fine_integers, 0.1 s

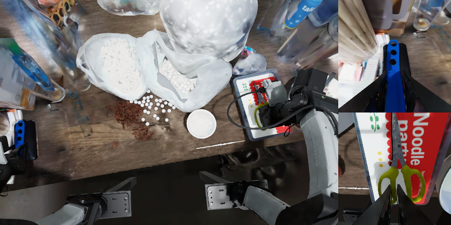R 246 -329 79, 11 2 -99, 15 -99 0, 13. L 206 477 44, 71 4 -70, 4 -100 -2, 32. Camera 148 -8 762, 19 -2 -98, -7 -100 1
24615,-32860,7920,-31137,-2400,-1769,1349,20606,47709,4397,-28709,-462,-11984,3233

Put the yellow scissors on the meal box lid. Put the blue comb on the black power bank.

24613,-32864,7926,-31138,-2400,-1769,764,20745,47441,3768,-28884,-576,-11972,2672
